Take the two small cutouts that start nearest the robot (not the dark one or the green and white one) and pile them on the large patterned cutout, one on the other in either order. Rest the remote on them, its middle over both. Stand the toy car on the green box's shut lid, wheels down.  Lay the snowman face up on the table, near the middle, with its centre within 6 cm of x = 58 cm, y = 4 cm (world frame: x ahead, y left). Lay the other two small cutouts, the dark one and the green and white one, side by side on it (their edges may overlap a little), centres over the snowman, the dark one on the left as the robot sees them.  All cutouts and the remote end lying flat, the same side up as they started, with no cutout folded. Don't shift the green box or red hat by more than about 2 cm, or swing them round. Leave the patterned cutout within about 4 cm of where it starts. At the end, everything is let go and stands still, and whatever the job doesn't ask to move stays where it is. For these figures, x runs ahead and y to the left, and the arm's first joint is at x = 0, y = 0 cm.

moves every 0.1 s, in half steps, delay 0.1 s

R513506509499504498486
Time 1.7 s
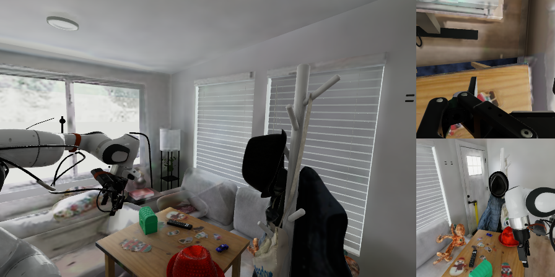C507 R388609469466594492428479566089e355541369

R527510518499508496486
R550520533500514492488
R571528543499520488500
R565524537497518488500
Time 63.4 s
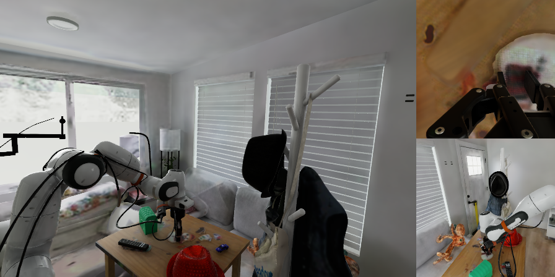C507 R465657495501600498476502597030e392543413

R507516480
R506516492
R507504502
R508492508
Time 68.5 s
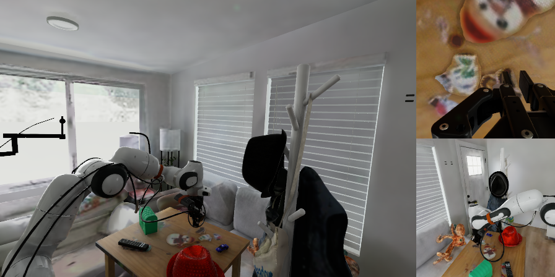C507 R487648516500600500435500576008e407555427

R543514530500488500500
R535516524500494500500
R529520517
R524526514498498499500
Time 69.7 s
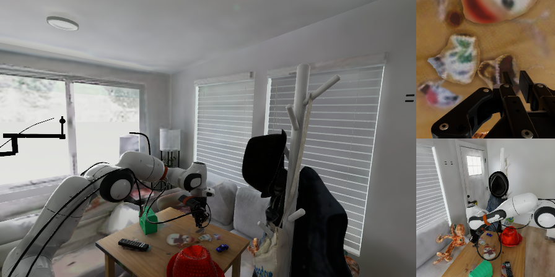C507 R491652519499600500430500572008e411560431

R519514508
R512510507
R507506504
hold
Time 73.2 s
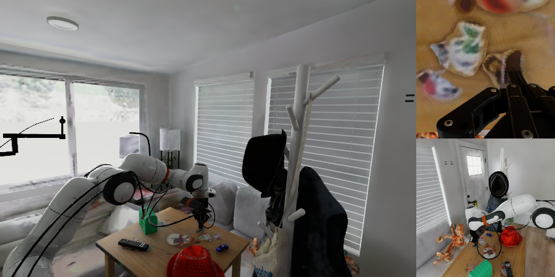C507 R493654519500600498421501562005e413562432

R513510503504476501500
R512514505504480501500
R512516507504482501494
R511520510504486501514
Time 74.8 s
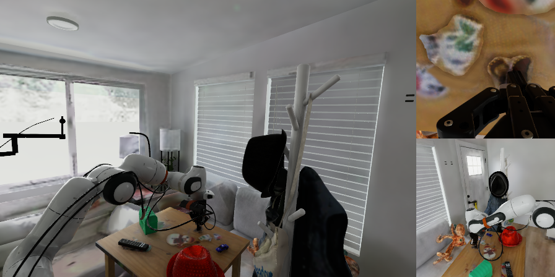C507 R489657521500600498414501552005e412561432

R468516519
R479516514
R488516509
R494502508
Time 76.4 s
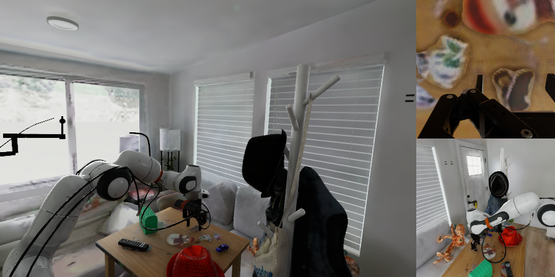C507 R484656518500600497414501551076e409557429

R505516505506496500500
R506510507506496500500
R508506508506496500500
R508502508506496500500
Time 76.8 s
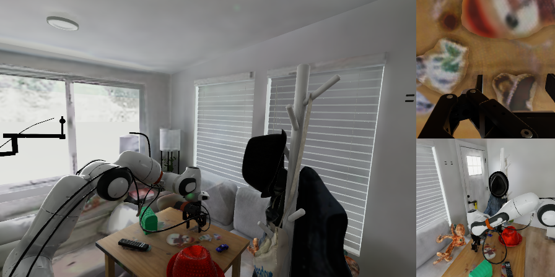C507 R484658517500600497414501551076e409557429

R508502508506496500500
R508502508506496500500
R508502508506496500500
R506502507
R502502508
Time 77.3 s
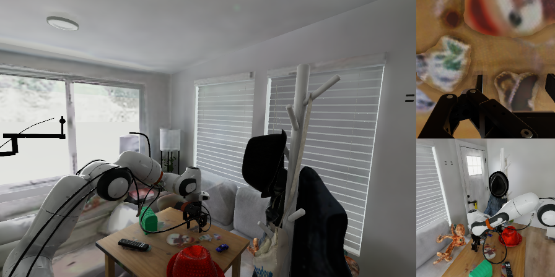C507 R485658517501600499414501550076e409557428

R498500507
R496500507
R497502505
hold
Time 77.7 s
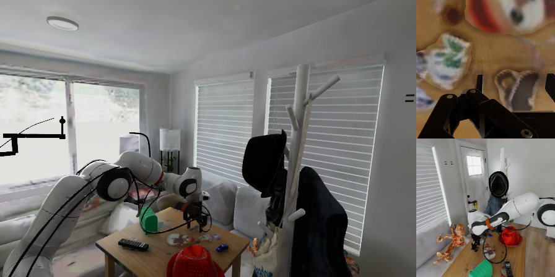C507 R485658518500600500413500550076e410557428

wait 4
R497508503500510500500
R493514504498518501500
R493514504498518501500
R495512503498514499500
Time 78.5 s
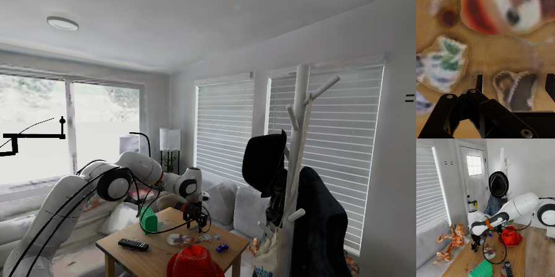C507 R484659518499600500415499553076e410557428

R497506505499510498500
R497502505499508498500
R499500504499506498472
R497500503499506498472
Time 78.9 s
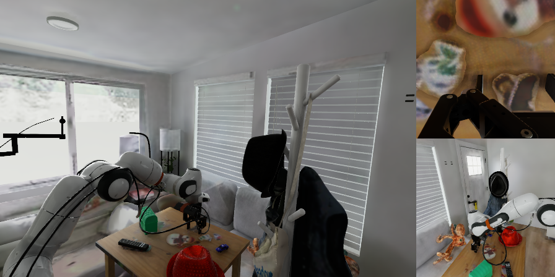C507 R484660518499600500417499555074e410557428

R497502503498504499474
R494508502498502499484
R494508500498500501494
R496508499
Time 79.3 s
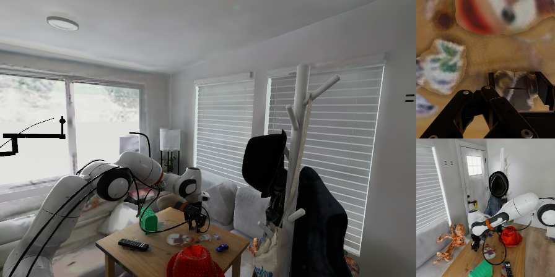C507 R484658519500600501418499557052e409557428

R496508499
R496508499
R496508499
R496508499
R496508499
R495508497
R497494497
R497480497
R497460497
R497440497
R498428494
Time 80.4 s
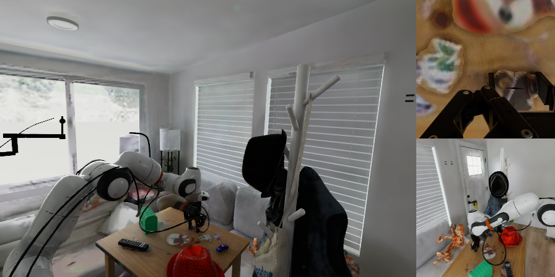C507 R484657520500600501417500556052e409556428

R500426492
R500442492
R498460492
R498474492
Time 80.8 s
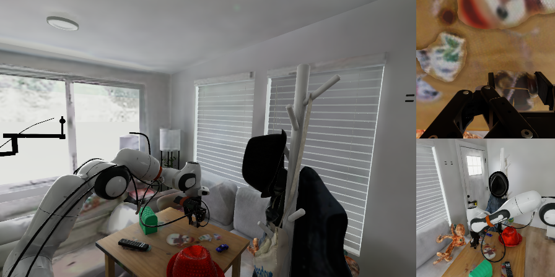C507 R484650520501600501417500556052e408555427

R498482492
R498482492
R498482492
R500482494
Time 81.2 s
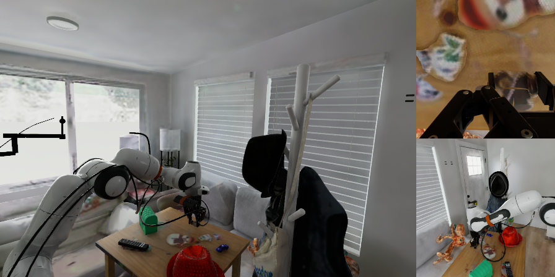C507 R484650519500600500417500556052e408555427

R501484496
R501490496
R501496498
hold
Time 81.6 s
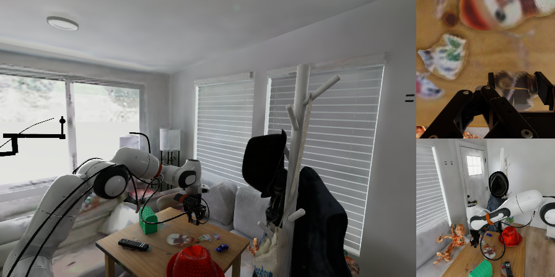C507 R484648519500600500418500557052e407555427

R501504498
R501504498
R501504498
R501504498
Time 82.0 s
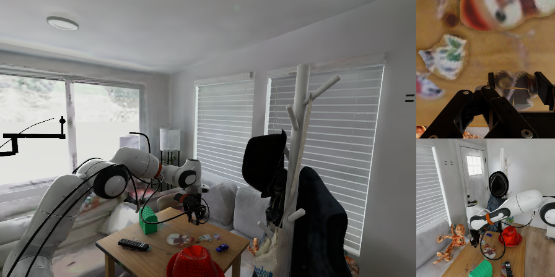C507 R484648519500600500418500557052e407555427

hold
hold
hold
hold
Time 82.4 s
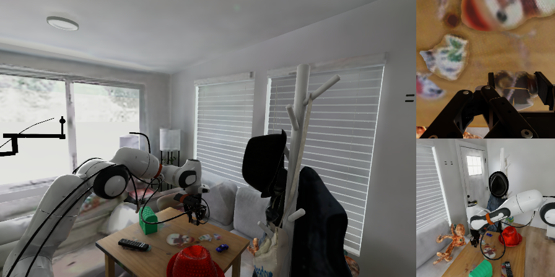C507 R484648518500600500418500557052e407555427

hold
hold
R491494498
R481488492
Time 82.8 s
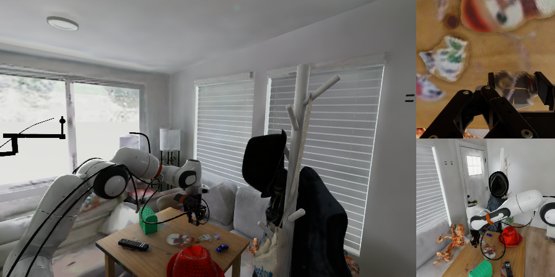C507 R484648518500600500418500557052e407554426

R454488481
R430488469
R435488472
R425488466
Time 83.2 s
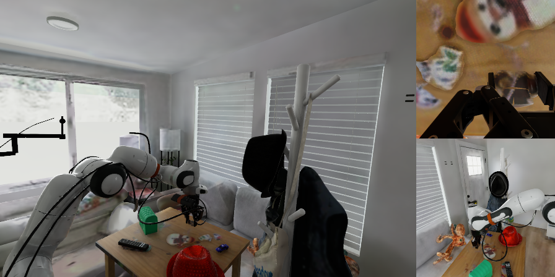C507 R478648515498600499417499556052e404551424

R418490463
R425494466
R428500461503502495490
R434506459503502495490
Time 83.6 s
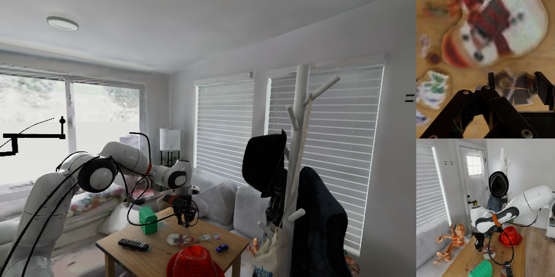C507 R468648511498600499417499556052e398546419

R443516457503504495490
R454522456503504495490
R467518469503502495490
R475516474503502495490
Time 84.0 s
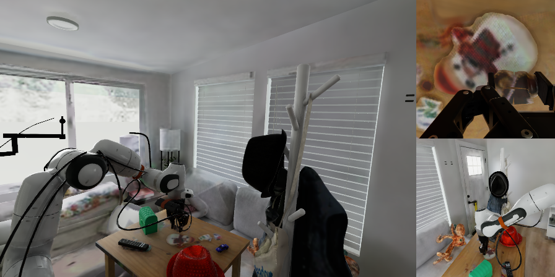C507 R461651504498600498417499556052e393543415

R480512478503502495490
R483510482505502495490
R486508485505502495490
R489502488505502497490
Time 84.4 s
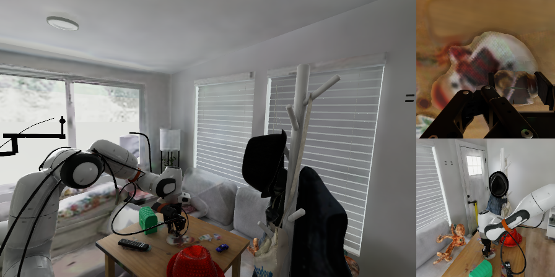C507 R458655501498600498417500556052e391542413

R491500490
R494498491
R495500489
R495502489
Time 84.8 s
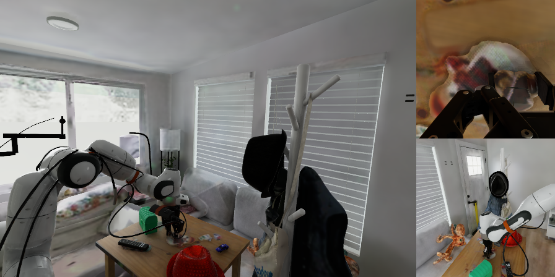C507 R456656499498600498417499556052e390541412

R496500493
R499496496
R500492500
R502490501503500495514
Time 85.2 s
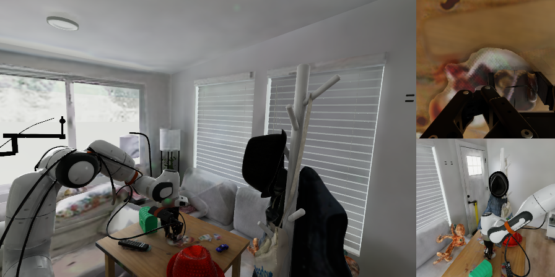C507 R456657498498600499418499557052e389541411

R502490501503500495513
R502494499501500498513
R500496500499500498506
hold
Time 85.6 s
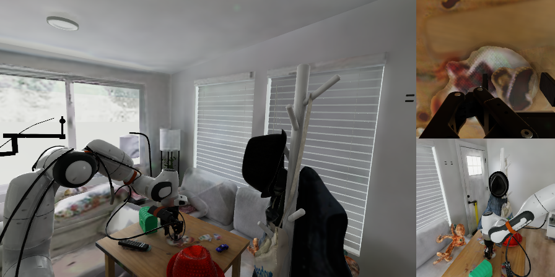C507 R456656498500600500418500557064e388541410

hold
hold
hold
hold
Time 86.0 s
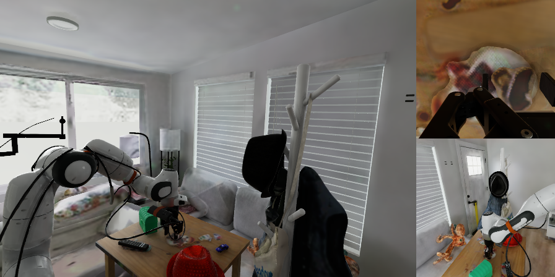C507 R456656498500600500418500557064e388540410

hold
hold
hold
hold
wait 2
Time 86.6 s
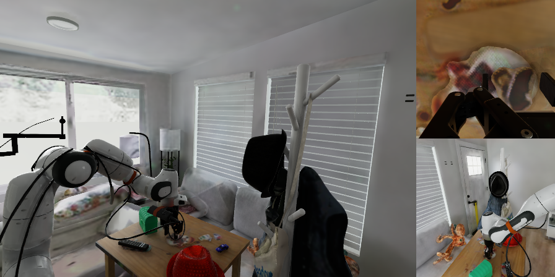C507 R456656498500600500418500557064e388541410

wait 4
R502484501
R505466503
R534462505500514500518
R561466505501526502518
R556476500499524502516
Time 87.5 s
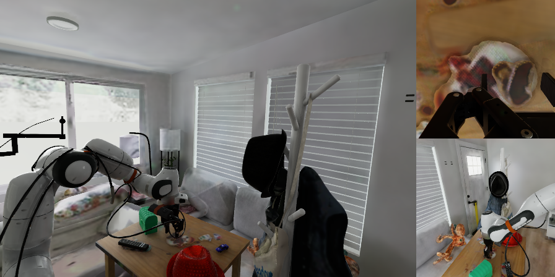C507 R459652500501600501421500561076e389541410

R573492502499528502507
R582502506497534503500
R583506507497534503500
R591506509497536503500
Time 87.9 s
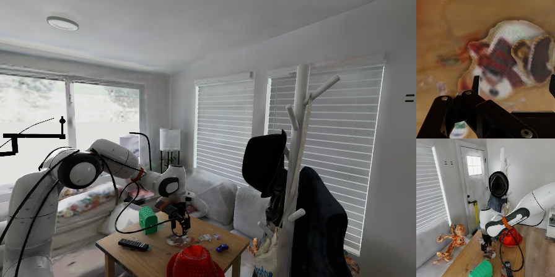C507 R469651500501600501431500573083e393543413

R598506512497538503500
R590504512499534502500
R594502513499536504500
R596502512499538504500
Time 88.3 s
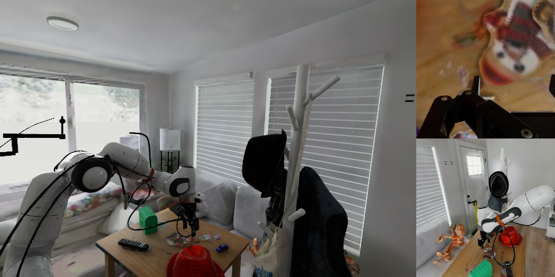C507 R482652501502600501446500584083e400547418

R588502512499534504500
R580504512499532504500
R569504513499528504500
R559504514499524504500
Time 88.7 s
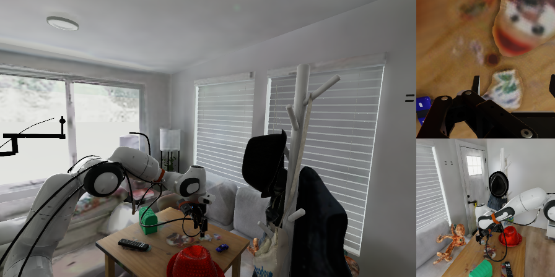C507 R494652502502600500461501592083e407552422

R542502512499518504500
R527510508499510504500
R516516506499506504500
R509518502499504504500
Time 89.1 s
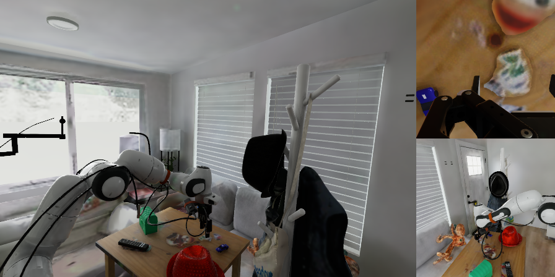C507 R499654503502600500467501595083e411556425

R506516500
R506514500
R506514500
R506514500
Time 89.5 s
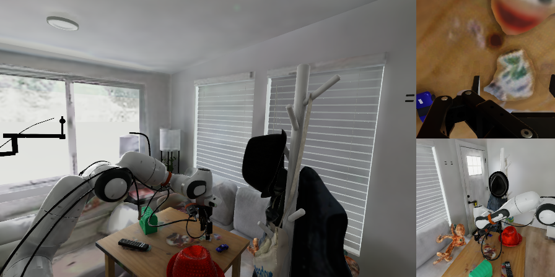C507 R499657503501600499468501595083e412557426

R506516500
R507512502
R507506502
R507502504
